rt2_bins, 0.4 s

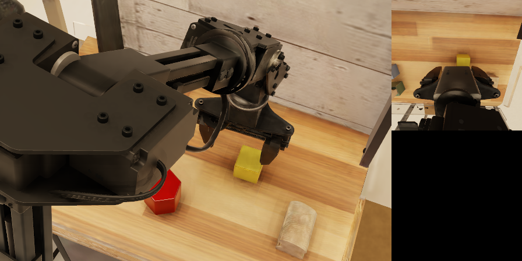R 304 -54 68, 0 1 -100, 2 -100 -1, 55. Camera -3 -122 640, 46 18 -87, 36 -93 0

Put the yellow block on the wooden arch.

0 130 122 121 129 129 126 1
